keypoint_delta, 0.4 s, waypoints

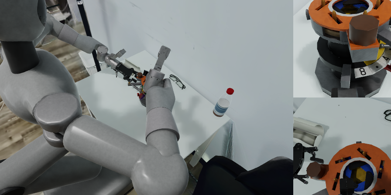R 28 639 665, 0 60 80, 93 29 -22, 0. L -63 780 770, 81 34 -47, -51 1 -86, 22. Camera 878, 0 78 63, 100 0 0

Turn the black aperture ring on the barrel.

R411506501508562438510553439 L500500500502500504498500496
